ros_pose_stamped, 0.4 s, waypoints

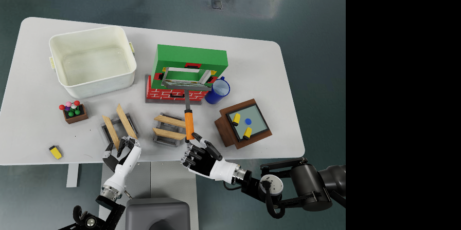R 330 3 180, 91 38 18, 5 34 -94, 18, tips -63 125 174, -72 166 192, -67 123 143, -86 121 132, -107 126 124. L 319 213 75, 69 43 -58, 46 -88 -11, 31, tips 31 112 191, 33 179 200, 40 128 150, 61 130 141, 82 136 135. Camera 195 170 748, 31 -19 -93, 0 -98 20
right_pose: {position: {x: 0.3304, y: 0.0029, z: 0.1798}, orientation: {x: -0.473, y: 0.429, z: -0.327, w: 0.697}}
right_gripper: {position: 0.0177}
right_thumb: {thumb_x: -0.0628, thumb_y: 0.1254, thumb_z: 0.1737}
right_index: {index_x: -0.0724, index_y: 0.1659, index_z: 0.1916}
right_middle: {middle_x: -0.0665, middle_y: 0.1229, middle_z: 0.1431}
right_ring: {ring_x: -0.0864, ring_y: 0.1212, ring_z: 0.1324}
right_little: {little_x: -0.1072, little_y: 0.1258, little_z: 0.1239}
left_pose: {position: {x: 0.3190, y: 0.2128, z: 0.0751}, orientation: {x: -0.870, y: -0.189, z: -0.428, w: 0.155}}
left_gripper: {position: 0.0309}
left_thumb: {thumb_x: 0.0307, thumb_y: 0.1124, thumb_z: 0.1908}
left_index: {index_x: 0.0330, index_y: 0.1791, index_z: 0.2001}
left_middle: {middle_x: 0.0398, middle_y: 0.1284, middle_z: 0.1498}
left_ring: {ring_x: 0.0605, ring_y: 0.1302, ring_z: 0.1408}
left_little: {little_x: 0.0815, little_y: 0.1356, little_z: 0.1346}

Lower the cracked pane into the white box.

right_pose: {position: {x: 0.3305, y: 0.0029, z: 0.1798}, orientation: {x: -0.473, y: 0.429, z: -0.327, w: 0.697}}
right_gripper: {position: 0.0000}
right_thumb: {thumb_x: -0.0634, thumb_y: 0.1246, thumb_z: 0.1739}
right_index: {index_x: -0.0724, index_y: 0.1657, index_z: 0.1916}
left_pose: {position: {x: 0.3291, y: 0.2063, z: 0.1015}, orientation: {x: -0.791, y: -0.065, z: -0.554, w: 0.253}}
left_gripper: {position: 0.0369}
left_thumb: {thumb_x: 0.0307, thumb_y: 0.1132, thumb_z: 0.1907}
